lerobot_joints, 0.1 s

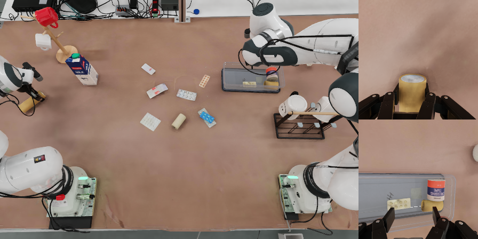R joints 47 21 -27 -118 -8 130 28, 542 -369 136, 1 -30 -95, 0 -95 30, 71. L joints 20 24 8 -134 -8 158 77, 442 786 17, 0 -1 -100, -66 -75 1, 44. Camera -85 18 1038, 36 1 -93, 0 -100 -2
{"right_j1.pos": 47.4, "right_j2.pos": 20.7, "right_j3.pos": -26.7, "right_j4.pos": -117.7, "right_j5.pos": -8.0, "right_j6.pos": 130.2, "right_j7.pos": 28.1, "right_grip.pos": 80, "left_j1.pos": 19.8, "left_j2.pos": 23.7, "left_j3.pos": 8.5, "left_j4.pos": -133.8, "left_j5.pos": -7.9, "left_j6.pos": 157.9, "left_j7.pos": 77.1, "left_grip.pos": 50}

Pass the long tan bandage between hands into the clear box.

{"right_j1.pos": 47.4, "right_j2.pos": 20.7, "right_j3.pos": -26.7, "right_j4.pos": -117.7, "right_j5.pos": -8.0, "right_j6.pos": 130.2, "right_j7.pos": 28.1, "right_grip.pos": 80, "left_j1.pos": 19.8, "left_j2.pos": 23.7, "left_j3.pos": 8.5, "left_j4.pos": -133.8, "left_j5.pos": -7.9, "left_j6.pos": 157.9, "left_j7.pos": 77.1, "left_grip.pos": 4}
